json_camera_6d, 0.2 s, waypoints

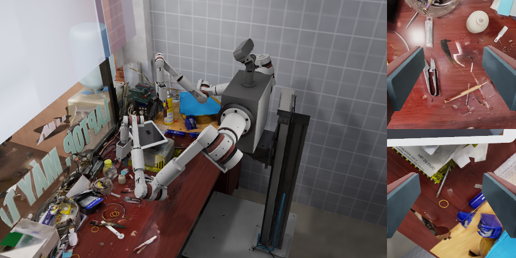R -179 -92 2094, 0 82 57, -44 -51 74, 60. L -369 206 1861, -17 77 61, 38 -52 76, 58. Base. Camera 1375, 0 -83 -56
{"right": {"position": [-0.179, -0.092, 2.094], "rotation": [-0.897, 0.255, -0.362, -0.443, -0.508, 0.739], "gripper": 0.060}, "left": {"position": [-0.369, 0.206, 1.861], "rotation": [-0.908, -0.363, 0.210, 0.384, -0.519, 0.764], "gripper": 0.058}, "base": [0.000, 0.000, 0.000]}

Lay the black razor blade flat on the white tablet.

{"right": {"position": [-0.173, -0.099, 2.098], "rotation": [-0.897, 0.253, -0.362, -0.442, -0.509, 0.739], "gripper": 0.062}, "left": {"position": [-0.369, 0.206, 1.861], "rotation": [-0.908, -0.363, 0.210, 0.384, -0.518, 0.764], "gripper": 0.058}, "base": [0.000, 0.000, 0.000]}
